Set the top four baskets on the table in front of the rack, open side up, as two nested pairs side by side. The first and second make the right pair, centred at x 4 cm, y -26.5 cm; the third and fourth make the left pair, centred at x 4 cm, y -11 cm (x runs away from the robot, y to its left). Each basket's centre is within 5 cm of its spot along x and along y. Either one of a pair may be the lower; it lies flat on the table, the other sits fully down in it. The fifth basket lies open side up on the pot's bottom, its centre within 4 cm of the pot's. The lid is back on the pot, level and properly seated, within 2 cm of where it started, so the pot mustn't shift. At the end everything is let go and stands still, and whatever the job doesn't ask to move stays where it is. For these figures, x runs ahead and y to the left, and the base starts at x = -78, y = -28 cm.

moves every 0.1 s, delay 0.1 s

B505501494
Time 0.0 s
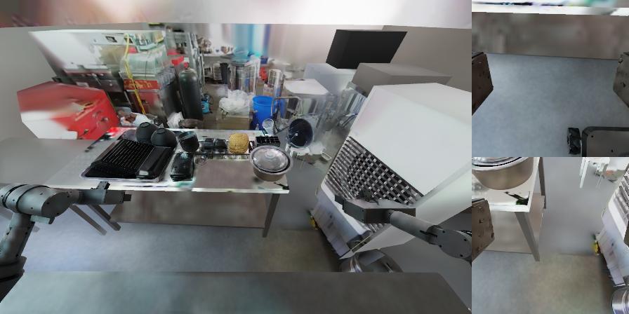C541 R610634341500563578600500500078e609609193 L387636342498583555600502501078e383626228 E500541

R496499500 L502497500 B510501489
R496499500 L502497500 B515501484
R498499500 B518502482
B518502480
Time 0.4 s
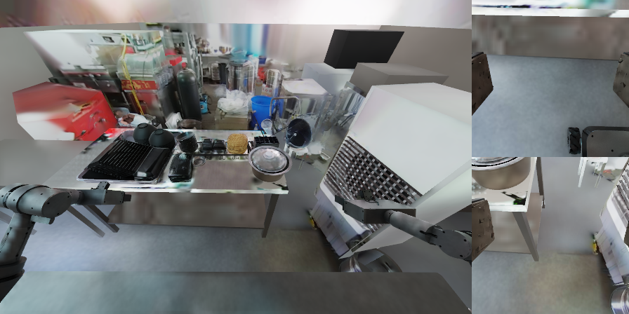C541 R610634341500563578600500500078e609609193 L387636342498583555600502501078e383626227 E500541

B518502480
B518502480
B518502480
B518502480
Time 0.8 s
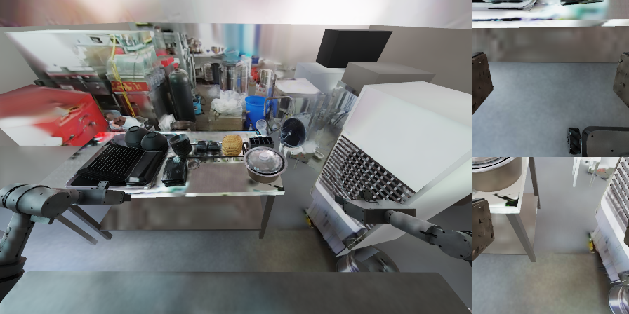C541 R610634341500563578600500500078e609609193 L387635342498583555600502501078e383626227 E500541

B518503480
B518503480
B518503480
B519502480
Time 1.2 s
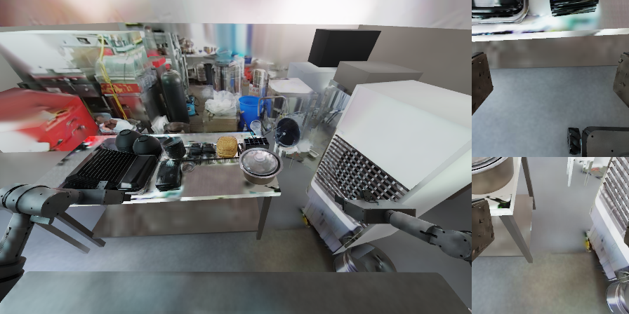C541 R610634341500563578600500500078e609609193 L387635342498583555600502501078e383626227 E500541

B519502480
B519502480
B518502480
B518502480
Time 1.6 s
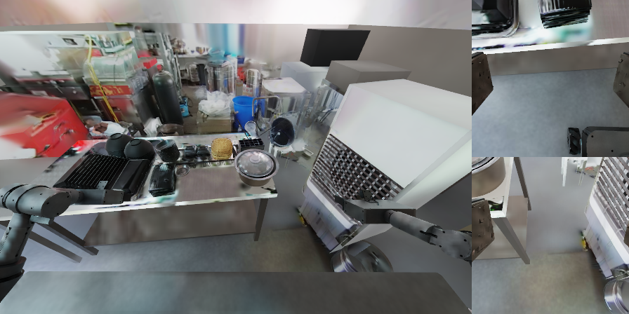C541 R610634341500563578600500500078e609609193 L387635342498583555600502501078e383626227 E500541

B518502481
B518501480
B518501480
B518501480
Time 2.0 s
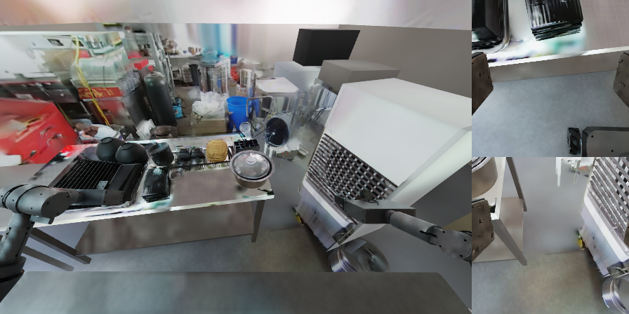C541 R610634341500563578600500500078e609609193 L387635342498583555600502501078e383626227 E500541

B518501480
B519501480
B519501480
B519501480
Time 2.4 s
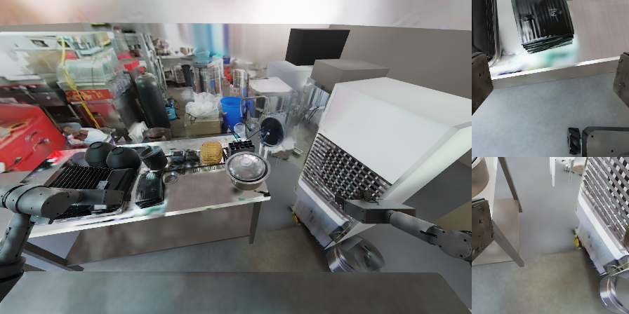C541 R610634341500563578600500500078e609609193 L387635342498583555600502501078e383626227 E500541

B519500481
B518500480
B518500480
B518501480
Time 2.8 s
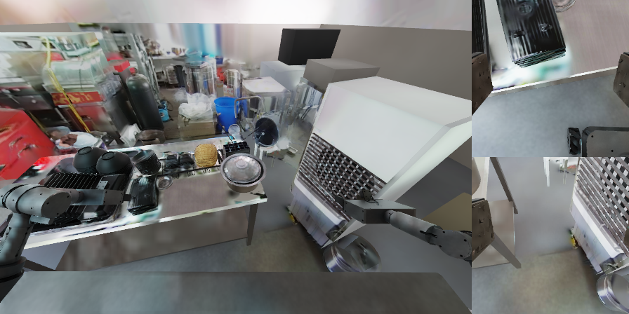C541 R610634341500563578600500500078e609609193 L387635342498583555600502501078e383626227 E500541

B518501480
B519501480
B519501480
B519501480
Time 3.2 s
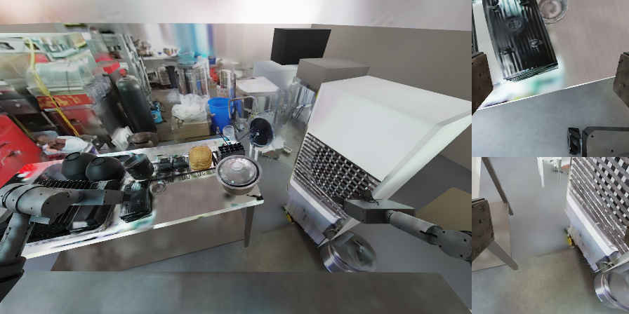C541 R610634341500563578600500500078e609609193 L387635342498583555600502501078e383626227 E500541

B519501480
B518500480
B518500480
B518500480
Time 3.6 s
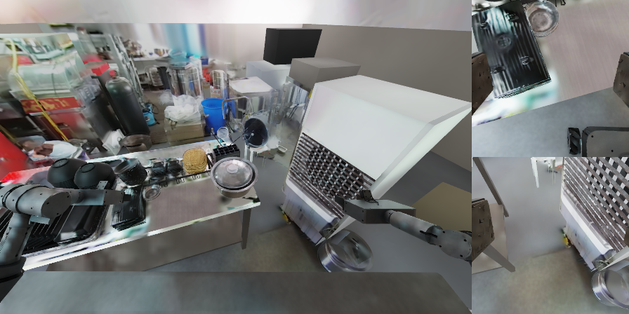C541 R610634341500563578600500500078e609609193 L387635342498583555600502501078e383626227 E500541

B519501481
B519501480
B519501480
B519501480
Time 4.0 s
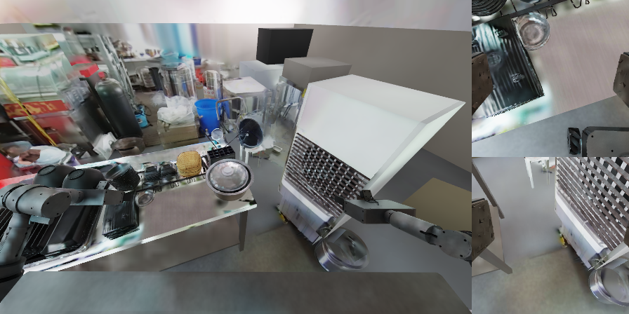C541 R610634341500563578600500500078e609609193 L387635342498583555600502501078e383626227 E500541

B518501480
B518501480
B518501480
B519501480
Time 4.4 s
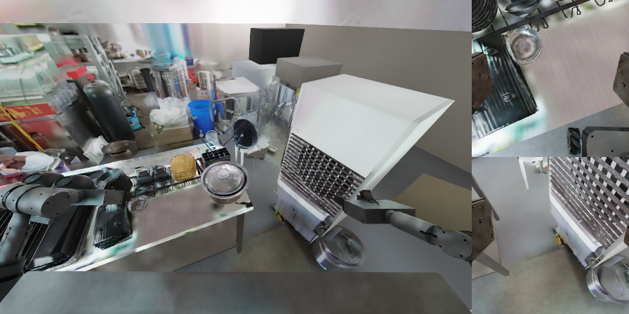C541 R610634341500563578600500500078e609609193 L387635342498583555600502501078e383626227 E500541

B519501480
B519501480
B519501480
B518500480
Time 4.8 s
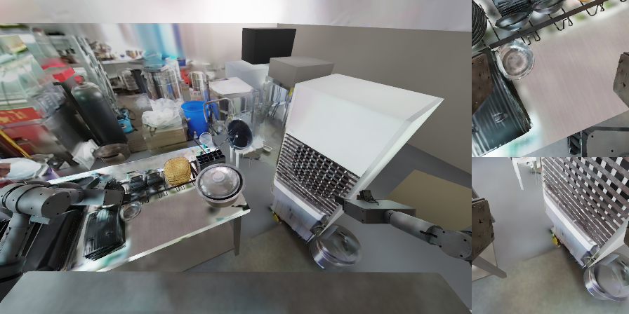C541 R610634341500563578600500500078e609609193 L387635342498583555600502501078e383626227 E500541

B518500481
B518500481
B519501480
B519501480
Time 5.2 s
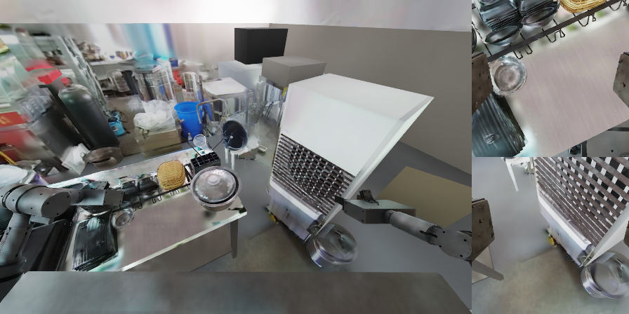C541 R610634341500563578600500500078e609609193 L387635342498583555600502501078e383626227 E500541

B519501480
B519501480
B519501480
B519501480
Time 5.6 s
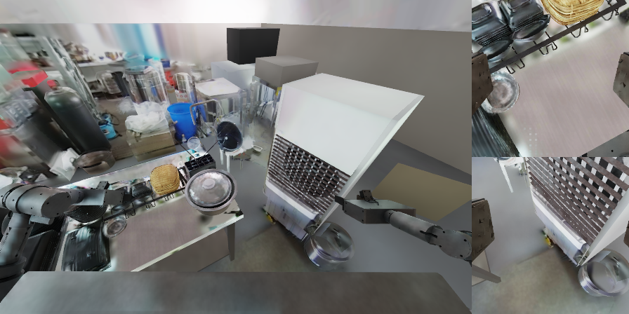C541 R610634341500563578600500500078e609609193 L387635342498583555600502501078e383626227 E500541

B519501480
B518501480
B518501480
B518501480
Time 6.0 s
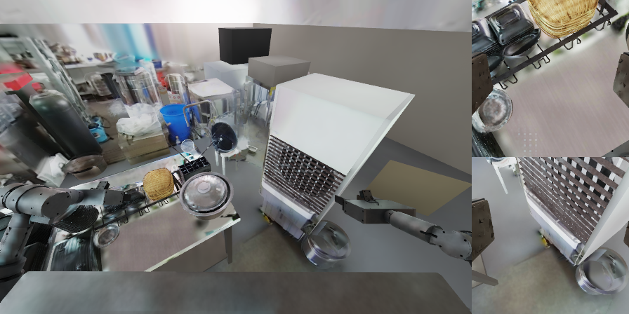C541 R610634341500563578600500500078e609609193 L387635342498583555600502501078e383626227 E500541

B519501480
B519501480
B519501480
B519501480
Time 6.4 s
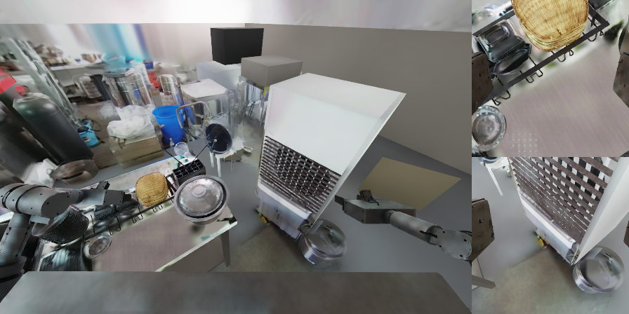C541 R610634341500563578600500500078e609609193 L387635342498583555600502501078e383626227 E500541

B519501480
B519501480
B519501480
B518501480
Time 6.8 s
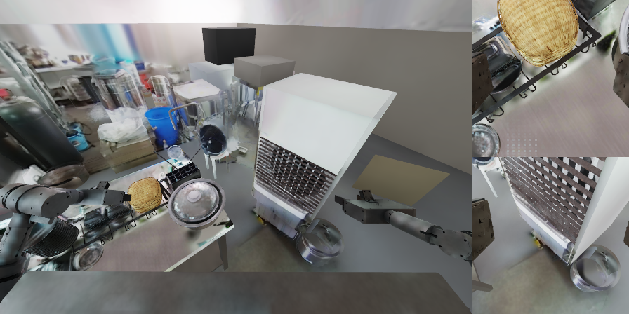C541 R610634341500563578600500500078e609609193 L387635342498583555600502501078e383626227 E500541

B518501481
B518501480
B519501480
B519501480
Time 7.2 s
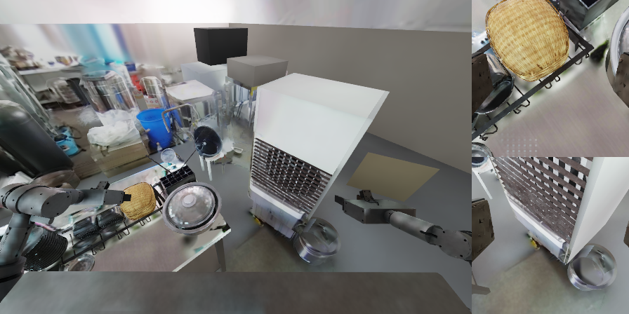C541 R610634341500563578600500500078e609609193 L387635342498583555600502501078e383626227 E500541

B519501480
B519501480
B519501480
B519501480
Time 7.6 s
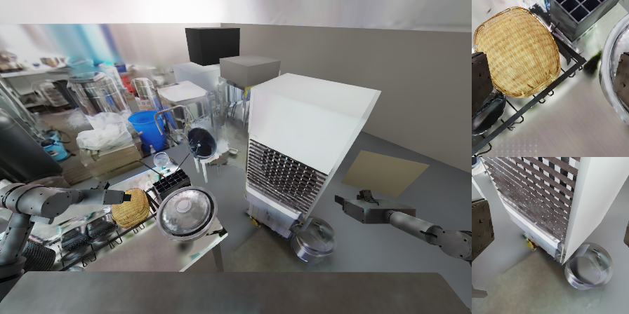C541 R610634341500563578600500500078e609609193 L387635342498583555600502501078e383626227 E500541

B519501480
B519501480
B518501480
B518501480
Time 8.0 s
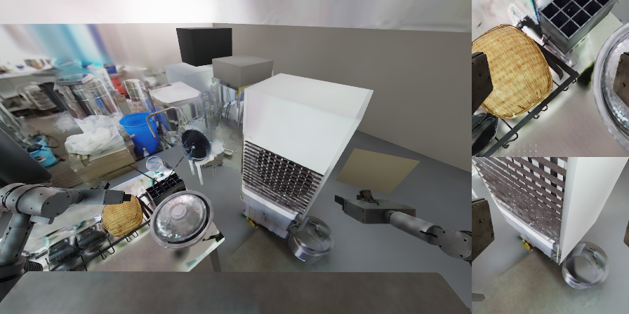C541 R610634341500563578600500500078e609609193 L387635342498583555600502501078e383626227 E500541

B518501480
B519501480
B514501486
B509501491
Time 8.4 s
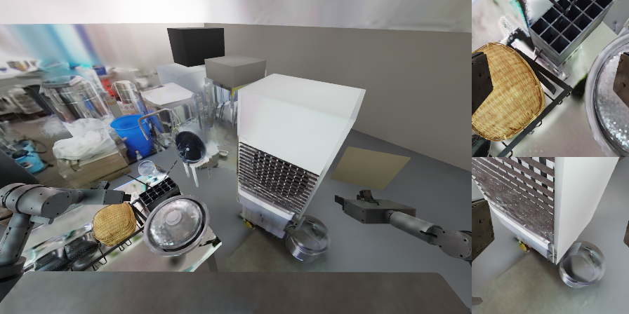C541 R610634341500563578600500500078e609609193 L387635342498583555600502501078e383626226 E500541

hold
hold
hold
hold
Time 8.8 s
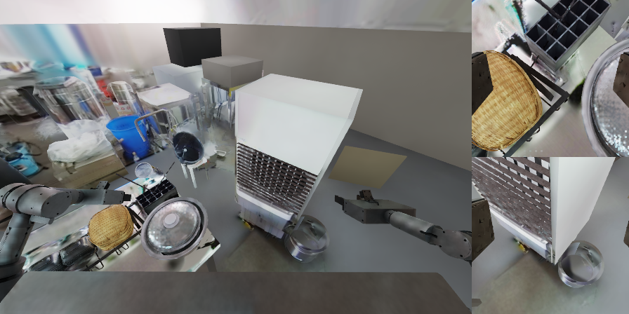C541 R610634341500563578600500500078e609609193 L387635342498583555600502501078e383626228 E500541

hold
L490494502498499494500
L480487503496498489500
L469477506495497483500
L462472507494497479500
L460469508494497478500
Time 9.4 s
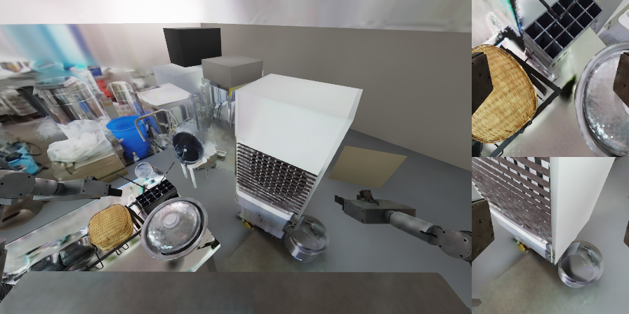C541 R610634341500563578600500500078e609609193 L378629343514586549598481504078e376627241 E500541

L459468508494496478500
L458467508494496477500
L460468507494497477500
L458467508493497477500
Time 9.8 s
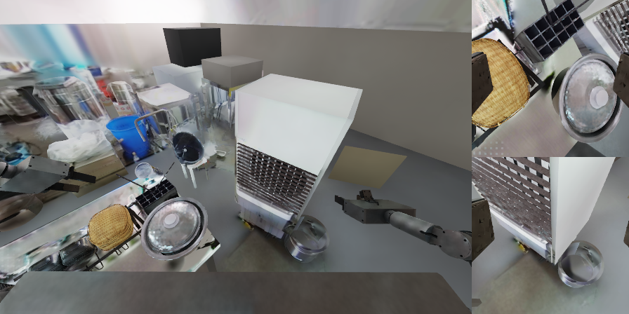C541 R610634341500563578600500500078e609609193 L361617346541581541586450513078e361622262 E500541

L458468507493496478500
L458468507494496478500
L458468507493497477500
L460470506493497479500e461465509
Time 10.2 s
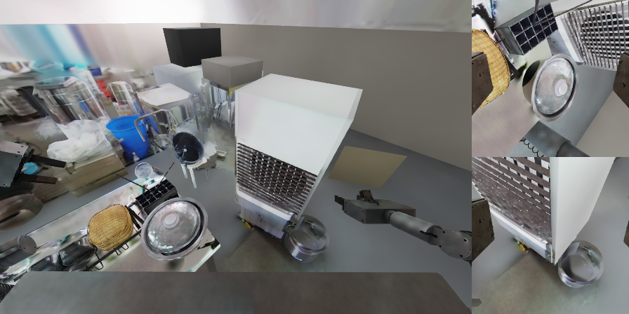C541 R610634341500563578600500500078e609609193 L341604349567566535560425527078e345609276 E500541

L463471505494497480500e462464500
L471479503495497485500
L479484503497498489500
L490491502499499495500e488488495
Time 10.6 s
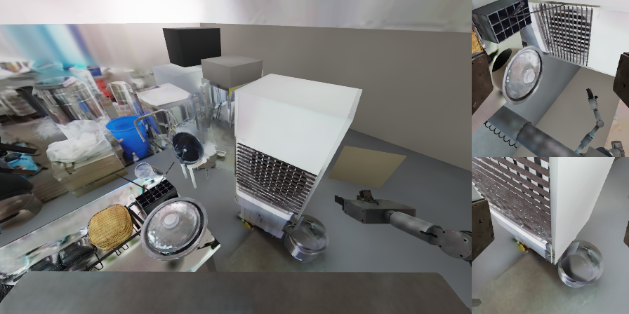C541 R610634341500563578600500500078e609609193 L329595351579551533541415534078e334599279 E500541

L497498500e493495492
hold
hold
hold
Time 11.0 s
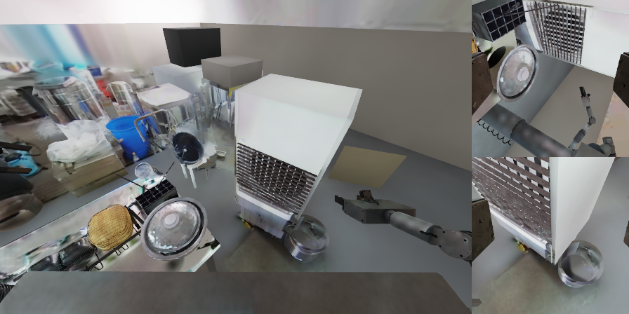C541 R610634341500563578600500500078e609609193 L328593351580549533538414535078e332597278 E500541

hold
R499507501e500508501 L500507500e500507500
R500514500e500514501 L500514500e500514500
R500518500e500518500 L500518500e500518500
R500518500e500518500 L500518500e500518500
R500518500e500518500 L500518500e500518500
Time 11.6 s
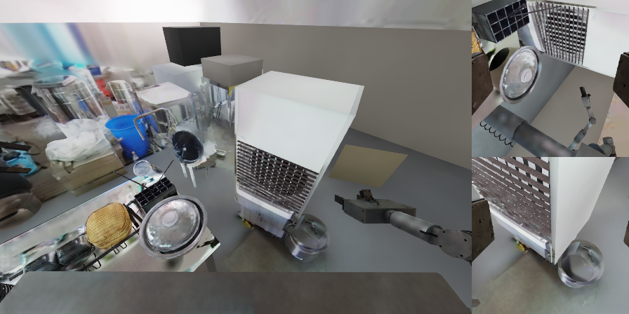C541 R610634341500563578600500500078e609609193 L328593351580549533538414535078e332596278 E500541

R500518500e500518500 L500518500e500518500
R500518500e500518500 L500518500e500518500
R500518500e500518500 L500518500e500518500
R500518500e500518500 L500518500e500518500
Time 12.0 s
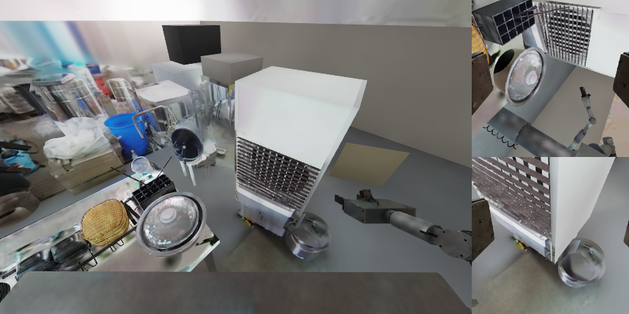C541 R610634341500563578600500500078e609609193 L328593351580549533538414535078e332596278 E500541

R500518500e500518500 L500518500e500518500
R500518500e500518500 L500518500e500517500
R500518500e500517500 L500517500e500517500
R500518500e500518500 L500518500e500518500
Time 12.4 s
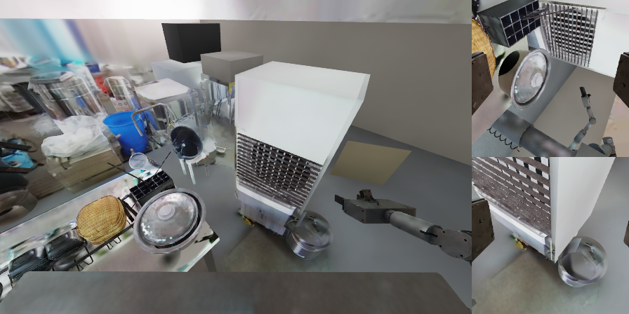C541 R610634341500563578600500500078e609609193 L328593351580549533538414535078e332596278 E500541

R500518500e500518500 L500518500e500518500
R500518500e500518500 L500518500e500518500
R500517500e500518500 L500518500e500518500
R500517500e500518500 L500518500e500518500
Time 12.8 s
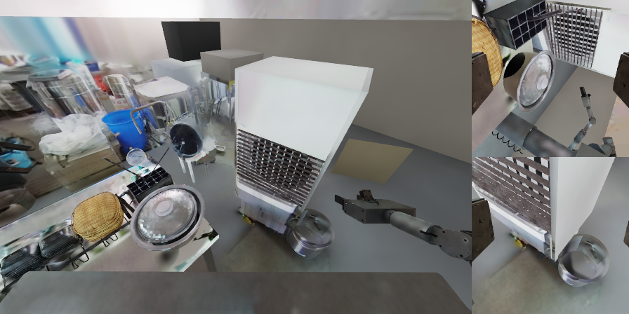C541 R610634341500563578600500500078e609609193 L328593351580549533538414535078e332596278 E500541

R500518500e500518500 L500518500e500518500
R500518500e500518500 L500518500e500518501
R500518500e500518500 L500518500e500518500
R500518500e500518500 L500518500e500517500
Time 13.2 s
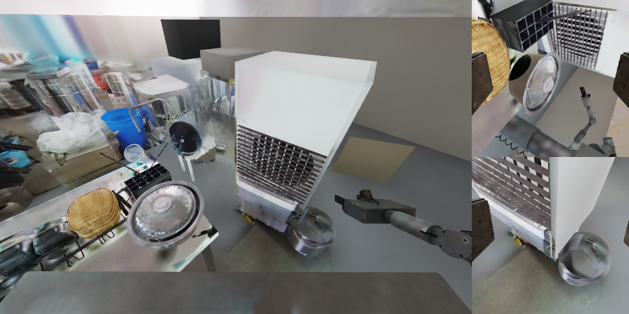C541 R610634341500563578600500500078e609609193 L327593351580550533538414535078e332596278 E500541

R500518500e500518500 L500518500e500517500
R500518500e500518500 L500518500e500518500
R500518500e500518500 L500518500e500518500
R500518500e500518500 L500517500e500518500
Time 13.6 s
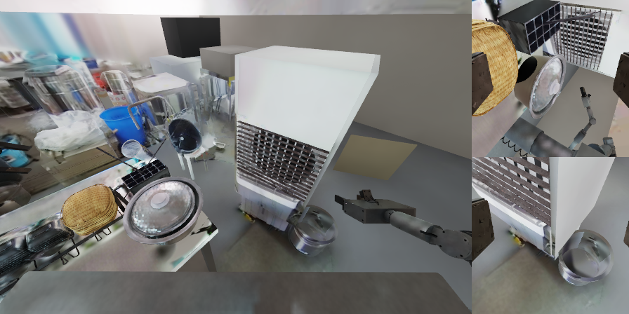C541 R610634341500563578600500500078e609609193 L327593351580550533538414535078e331596278 E500541

R500518500e500518500 L500518500e500518500
R500518500e500518500 L500518500e500518500
R500518500e500518500 L500518500e500518500
R500518500e500518500 L500518500e500518500
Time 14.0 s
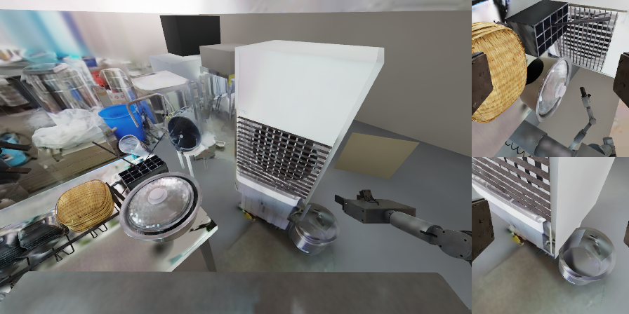C541 R610634341500563578600500500078e609609193 L327593351580550533538414535078e332596278 E500541

R500512500e500511500 L500512500e500512500
R500506500e500505500 L500506500e500506500
R500503500e500503500 L500503500e500503500
R500503500e500505500 L500503500e499503500
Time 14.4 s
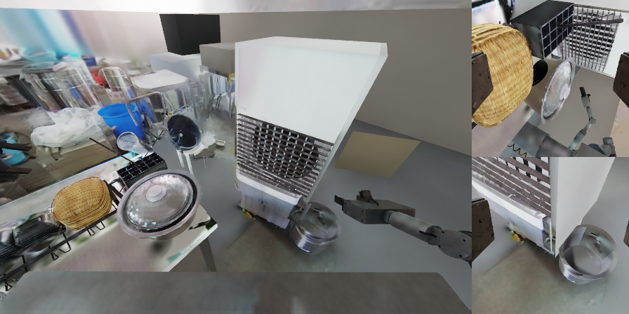C541 R610634341500563578600500500078e609609193 L328594351580550533538415535078e332596278 E500541

R500502500e500506501 L500503500e499504500
R500503500e500505500 L500503500e500504501
R500503500e500504500 L500503500e500503500
R500503500e501505501 L500503500e499503500
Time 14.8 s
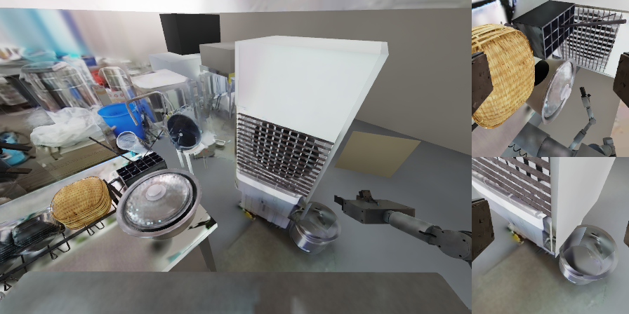C541 R610634341500563578600500500078e609609193 L328594351580550533538415535078e332596278 E500541

R500503500e500504500 L500503500e500503500
R500503500e500504500 L500502500e500503501
R500503500e500505501 L500503500e499503500
R500503500e501506501 L500503501e499504500
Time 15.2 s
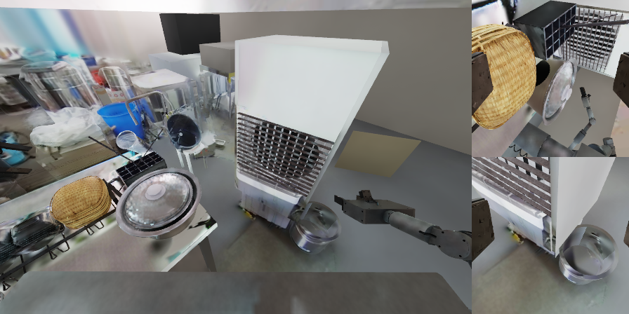C541 R610634341500563578600500500078e609609193 L328594351580550533538415535078e332596278 E500541

R500504500e501505501 L500504500e500504500
R500502500e500504500 L500503500e500503500
R500503500e500505501 L500503500e499504500
R500503500e501506501 L500503500e499504500
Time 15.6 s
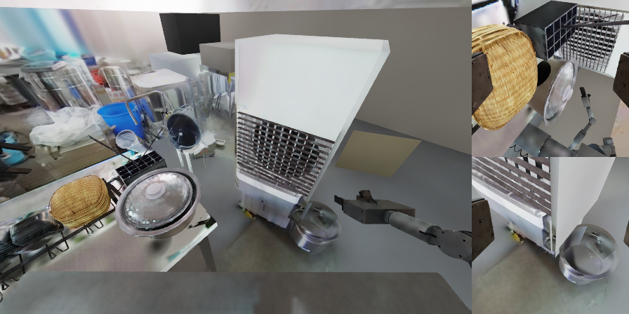C541 R610634341500563578600500501078e609609193 L328594351580550533538415535078e332596278 E500541

R500503500e500505501 L500503500e500504500
R500503500e500503500 L500502500e500503501
R500502500e500504501 Le499502500
Re501504501 Le499502500
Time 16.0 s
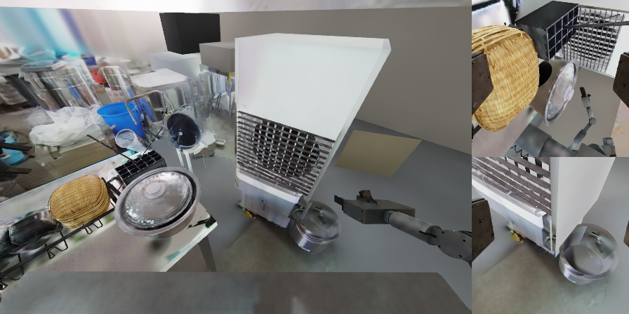C541 R610635341500563578600500500078e609609193 L327594351580550533538415535078e332596278 E500541

Re501504501 Le499502500
Re501504501 Le499502500
Re500504501 Le499502500
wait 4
L504513505498501497500
L509525509496502494500
L513533512494502492500
L514536514493503491500e500500499
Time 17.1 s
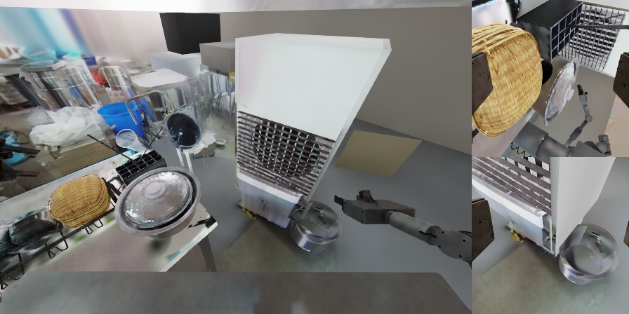C541 R610635341500563578600500501078e609609193 L330602354584545529533414539078e333597279 E500541

L514538515493503491500e497497501
L513538514493502492500
L513538515493503491500
L514537515493503491500
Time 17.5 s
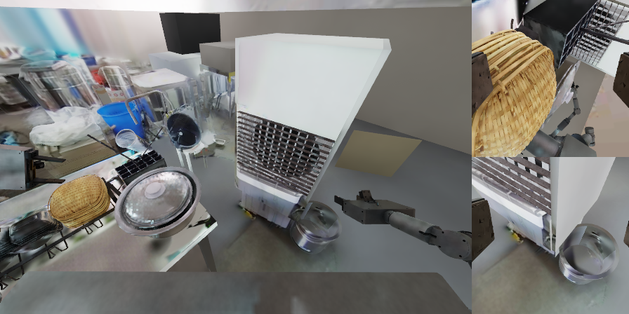C541 R610635341500563578600500501078e609609193 L337619360591536521523415547078e333595283 E500541

L515535515494503492500
L515534514494503492500
L517521508496502495500
L519509502498502498500
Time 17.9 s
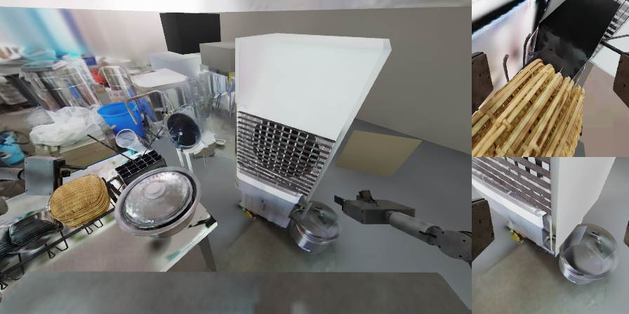C541 R610635341500563578600500501078e609609193 L342632364595528515516417553078e334590291 E500541

L518505498501503498500
L516503496502503497500
L508496496505501494500
L500490496508500492500
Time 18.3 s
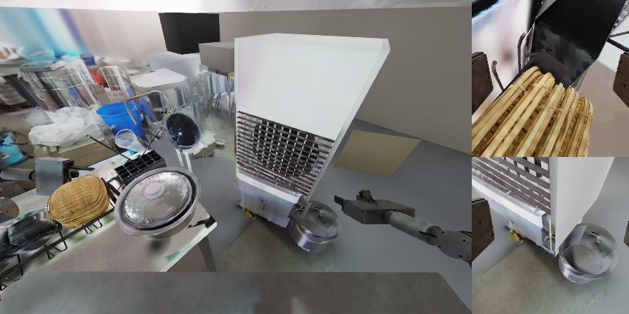C541 R610635341500563578600500501078e609609193 L349632364596523513514414550078e337593292 E500541

L498488496510500491500
L497488497510500491500
L497488496510500491500
L498487495511499490500
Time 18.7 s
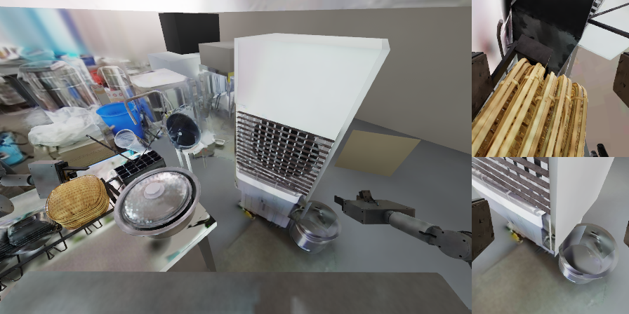C541 R610635341500563578600500501078e609609193 L348628362599508515502407537078e335591292 E500541

L498489495511498490500
L498490494511498490500e488479503
L502492491510503493500e492489506
L506494489508507497500
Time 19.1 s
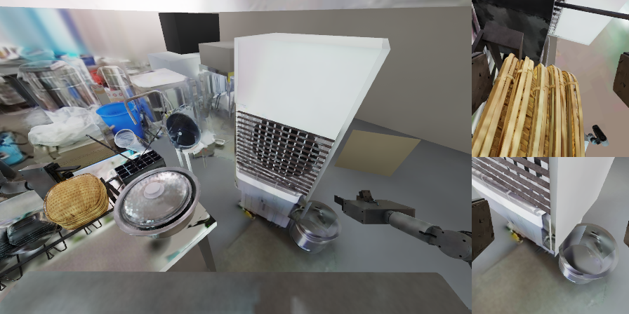C541 R610633340500563578600500501078e609608193 L348622359598491515488403521078e332585294 E500541

L509498488507508499500
L510498487506509499500
L511499488506510499500
L510498488507510499500
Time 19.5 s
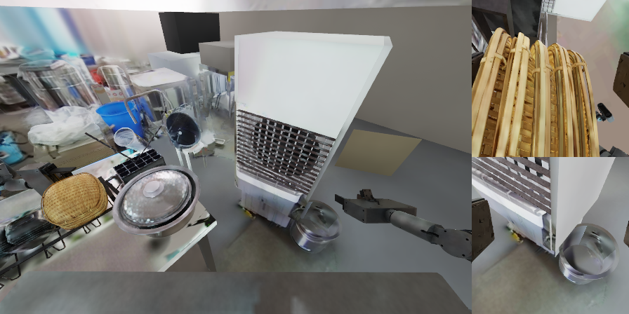C541 R609633340500563578600500501078e609609194 L351620353599490503490402514078e332584296 E500541

L509499488506508500500e503496508
L509499490505507500500e502492508
R500497500 L504497495503504500500
hold
